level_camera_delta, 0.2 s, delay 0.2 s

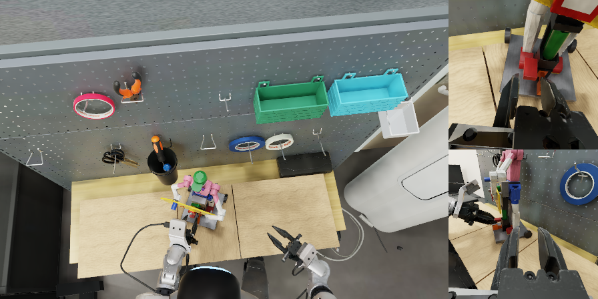R 153 1055 141, -77 -7 64, 64 2 77, 21. L -102 1168 198, 25 48 84, 96 2 -30, 28. Camera 1257, 1 93 36, 100 -1 0

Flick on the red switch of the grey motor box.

R496502496499497499499 L499501496499500500501
